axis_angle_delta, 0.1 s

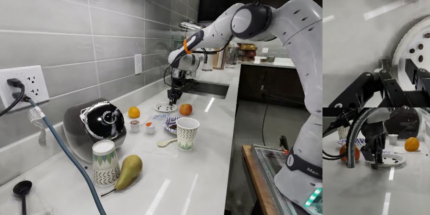R 530 -456 17, 13 21 -97, 48 84 25, 33. Camera 359 491 401, 23 -89 -40, -96 -27 3

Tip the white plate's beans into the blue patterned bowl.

position: 0.0 0.0 0.0; rotation: 0.35 0.36 0.86 0.1; gripper: 0.0
